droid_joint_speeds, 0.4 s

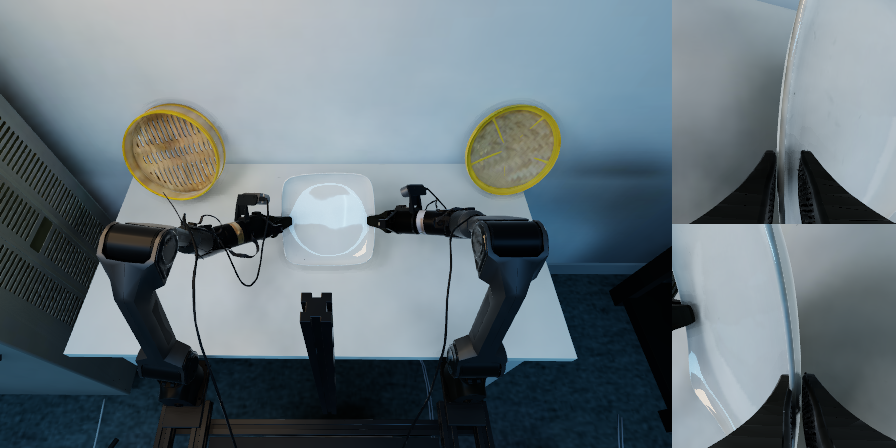R joints -1 106 -45 -87 -52 84, 360 -124 104, 39 79 -48, 49 -62 -62, 6. L joints -7 105 -38 61 -50 -66, 365 100 100, 54 -72 -44, -47 -69 55, 12. Camera -194 -36 920, 55 1 -83, -1 -100 -1

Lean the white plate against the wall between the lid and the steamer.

[0.05, 0.20, -0.35, 0.27, 0.14, -0.30, 1.00, 0.03, 0.30, -0.43, -0.14, -0.09, 0.26, 1.00]
